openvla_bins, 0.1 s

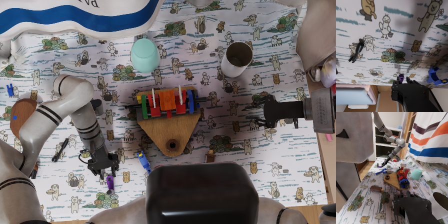R 227 2 831, -84 6 54, -4 -100 6, 22. L -181 183 914, 13 74 66, 98 -20 4, 31. Camera 964, 0 -20 -98

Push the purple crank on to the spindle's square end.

128 128 128 128 128 128 86 128 130 129 128 128 128 128
